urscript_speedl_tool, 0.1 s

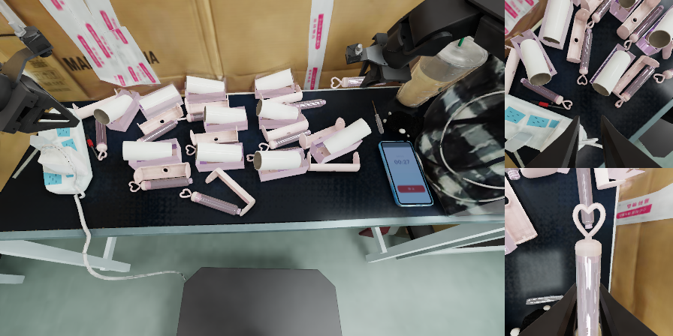R 266 369 443, -19 93 32, -7 -34 94, 20. L -327 302 269, 28 90 33, 76 0 -65, 22. Base. Camera 484, 0 88 48, 100 0 0

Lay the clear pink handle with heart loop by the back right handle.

speedl(in_tool([-0.037, 0.113, 0.089, -0.19, 0.06, 0.17]), a=5) # right
rq_move(255) # right
speedl(in_tool([0.000, 0.000, 0.000, 0.00, 0.00, 0.00]), a=5) # left
rq_move(203) # left
set_base([0.000, 0.000, 0.00])
